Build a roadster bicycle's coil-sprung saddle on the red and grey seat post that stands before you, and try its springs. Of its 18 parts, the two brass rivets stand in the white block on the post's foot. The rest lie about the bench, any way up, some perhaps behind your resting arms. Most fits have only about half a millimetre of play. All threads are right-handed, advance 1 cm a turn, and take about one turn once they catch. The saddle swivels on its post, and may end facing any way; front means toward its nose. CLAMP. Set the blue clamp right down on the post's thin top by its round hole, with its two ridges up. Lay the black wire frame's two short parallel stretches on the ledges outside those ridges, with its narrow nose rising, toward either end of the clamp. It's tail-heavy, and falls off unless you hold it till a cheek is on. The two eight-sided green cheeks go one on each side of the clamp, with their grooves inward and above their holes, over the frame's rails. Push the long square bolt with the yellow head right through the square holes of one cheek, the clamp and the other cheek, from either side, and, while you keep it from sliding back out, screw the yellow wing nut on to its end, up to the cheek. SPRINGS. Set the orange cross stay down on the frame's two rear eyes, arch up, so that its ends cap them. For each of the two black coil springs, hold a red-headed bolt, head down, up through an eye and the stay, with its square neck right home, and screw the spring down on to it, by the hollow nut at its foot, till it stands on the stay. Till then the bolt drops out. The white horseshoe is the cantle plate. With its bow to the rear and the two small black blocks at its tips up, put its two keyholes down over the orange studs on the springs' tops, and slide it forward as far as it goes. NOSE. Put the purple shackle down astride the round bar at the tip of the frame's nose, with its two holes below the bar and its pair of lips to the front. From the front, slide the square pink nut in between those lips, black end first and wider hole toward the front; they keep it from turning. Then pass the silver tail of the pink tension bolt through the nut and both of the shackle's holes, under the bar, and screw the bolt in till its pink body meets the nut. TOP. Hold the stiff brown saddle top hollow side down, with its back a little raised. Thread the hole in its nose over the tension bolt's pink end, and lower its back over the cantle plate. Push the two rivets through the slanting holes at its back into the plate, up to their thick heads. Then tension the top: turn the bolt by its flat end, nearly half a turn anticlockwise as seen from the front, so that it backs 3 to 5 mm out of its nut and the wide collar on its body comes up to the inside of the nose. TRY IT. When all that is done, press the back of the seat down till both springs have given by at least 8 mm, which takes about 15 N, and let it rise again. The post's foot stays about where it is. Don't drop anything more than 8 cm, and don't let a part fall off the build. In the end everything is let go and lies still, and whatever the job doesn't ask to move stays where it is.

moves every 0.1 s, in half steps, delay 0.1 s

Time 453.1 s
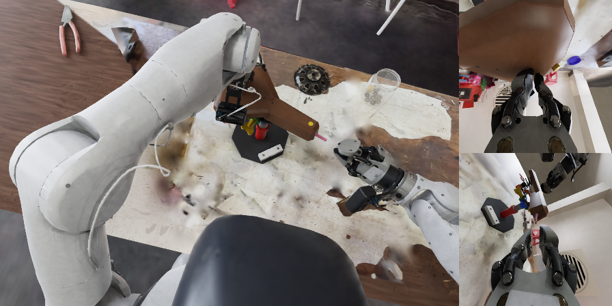C571 R566661308419504558521409535017e629638196 L504657353508593536402500521000e452582269

L500528492
L500530492
L500532490
L500534490
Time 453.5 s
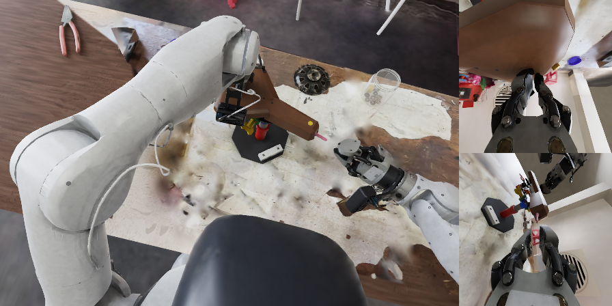C571 R566661308419504558521409535017e629638196 L504658354508593537402501521000e452583270

L500532490494500501500
L502528489494500501500
L502526489494502501500
L502524489494502501500
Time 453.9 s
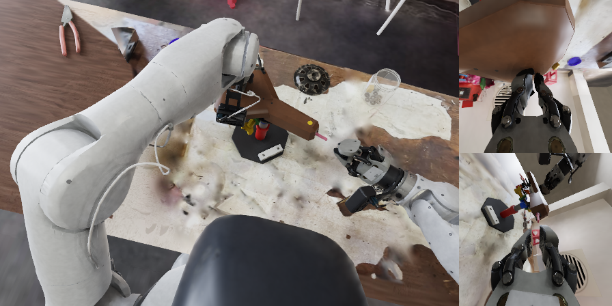C571 R566661308419504558521409535017e629638196 L504659354509593537402501521000e452583270

L502524489494502501500
L501524487494502501500
L502524489495502503500
L502524489495502503500
L502524489494502501500
L502524489
L502524489
L501524487
L501524487
L501514485495502503500
L501504484493502504500
L503496483493502504500
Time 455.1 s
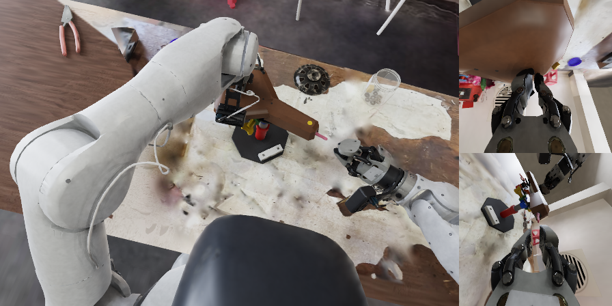C571 R566661308419504558521409535017e629638196 L504659353508593536402501521000e452583270

L503492485492502502500
L497462488
L492434490
L459416490
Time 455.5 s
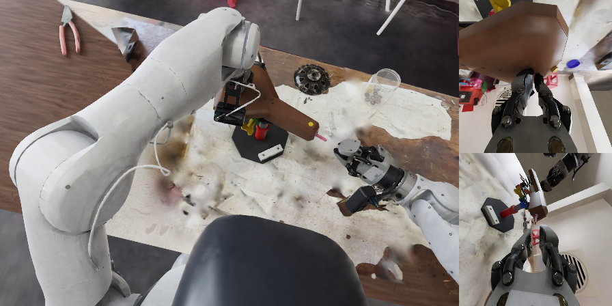C571 R566661308419504558521409535017e629638196 L503654350508595531402501522000e451581268

L429418483
L411424476
L413426474
L448456485
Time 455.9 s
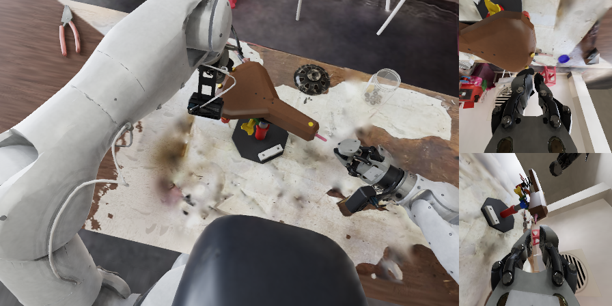C571 R566661308419504558521409535017e629638196 L490638347508595531402501522000e443575261

L485484495
hold
hold
hold
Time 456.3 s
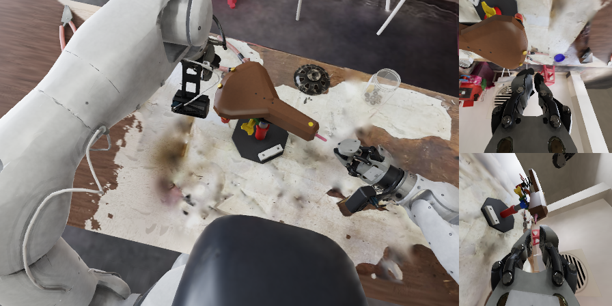C571 R566661308419504558521409535017e629638195 L485634345508594532402501522000e439572258

R519500486500500500540 L483496497500500502540
R539498473500500500540 L467494497500500502540
R547498473500502500540 L459492499500500500540
R540498477500502500520 L465494497500500500540
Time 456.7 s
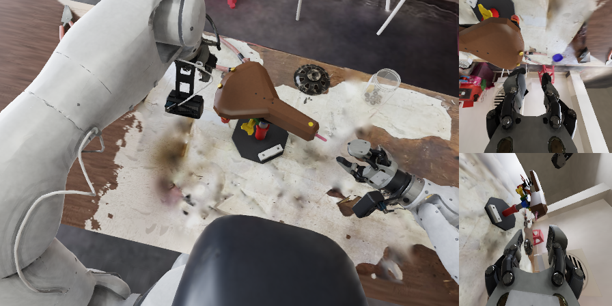C571 R571661304418504558521409536055e629639192 L481633345507594532402500522035e437572257

R531498481500500500509 L473494498500500500528
R518498490 L483496497500500500515
R515498493 L485498499
R516498488 L485498499
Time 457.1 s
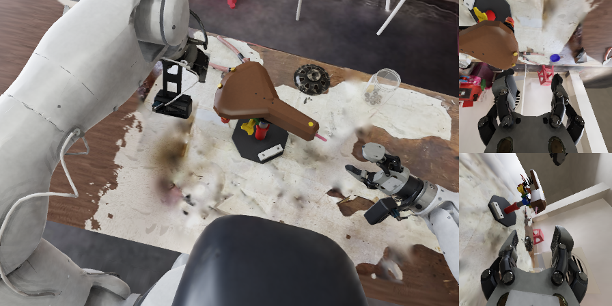C571 R576661301418504558521409536069e629641187 L477632345507594532403500522069e434571256

R516500490 L485496499
R515500493 L487496499
R513500493 L488498501
R513498493 L488498501
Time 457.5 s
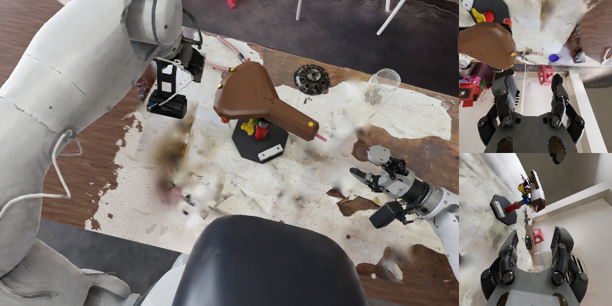C571 R579661299418504558521409536069e629642185 L474632344507594532403500522070e433571255

R511498494 L489498498
R511500494 L491498498
R507500496 L494500499
L496500501
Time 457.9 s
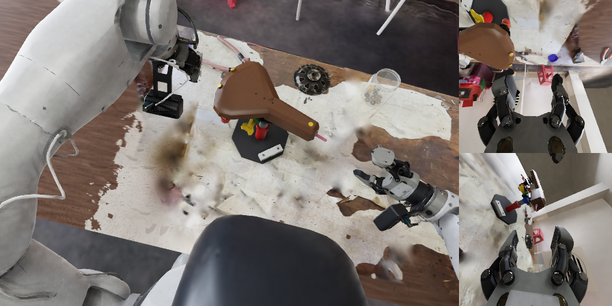C571 R580660298418504558521409536069e628642184 L473632344507594532402500522070e432571254

hold
hold
hold
hold
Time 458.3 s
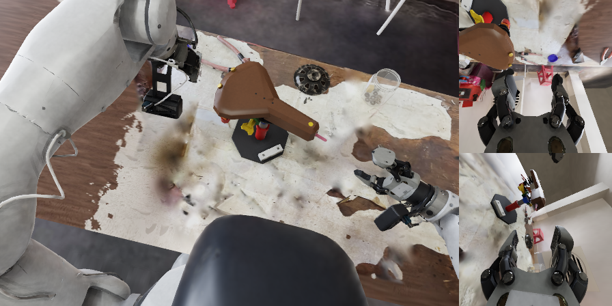C571 R581660298418504558521409536069e628642184 L472632344507594532402500522070e432571254

hold
hold
hold
hold
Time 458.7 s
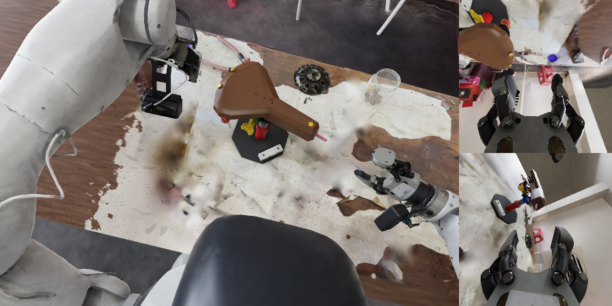C571 R581660298418504558521409536069e628642184 L472632344507594532402500522070e431571254

hold
hold
hold
hold
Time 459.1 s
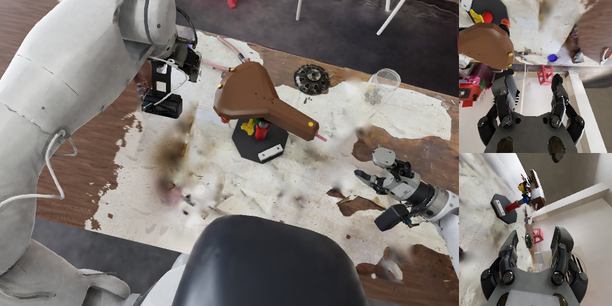C571 R581660298418504558521409536069e628642184 L472632344507594532402500522070e431571254

done
